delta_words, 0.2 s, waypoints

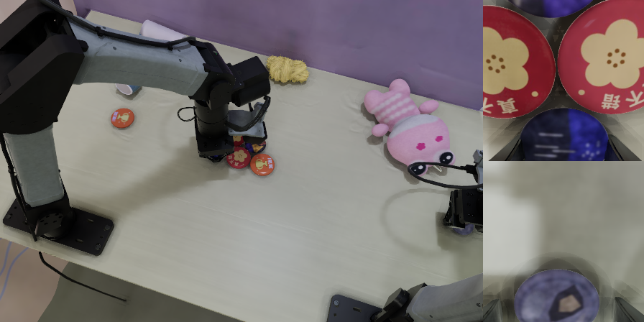R 442 695 212, 1 100 1, 98 0 -19, 61. L -39 694 369, 0 100 0, 15 0 -99, 43. Camera 711, 2 90 44, 100 -2 0

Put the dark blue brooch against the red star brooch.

R left 1 down 2 near 1 tipaway 0 open 1 L down 1 tipaway 0 close 4
